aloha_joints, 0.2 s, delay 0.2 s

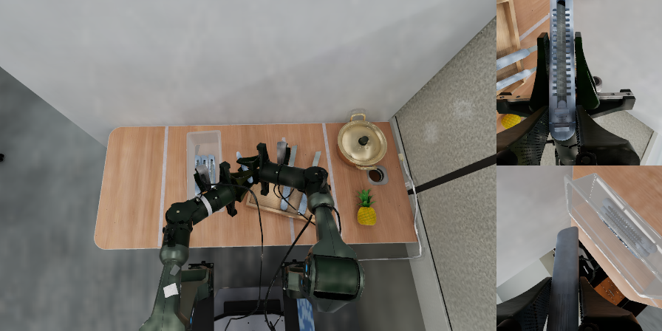R joints -7 88 -46 81 64 0, 317 13 183, 36 86 -36, -60 -8 -79, 23. L joints 1 64 -33 -84 52 -15, 265 -5 224, 57 -75 -35, 59 8 80, 24. Camera 62 -3 931, 32 0 -95, -1 -100 0
[0.019, 1.109, -0.572, -1.466, 0.908, -0.262, 0.24, -0.121, 1.542, -0.796, 1.406, 1.121, -0.007, 0.24]

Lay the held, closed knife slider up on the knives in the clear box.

[0.014, 1.126, -0.580, -1.461, 0.890, -0.260, 0.00, -0.130, 1.546, -0.802, 1.402, 1.126, -0.008, 0.00]
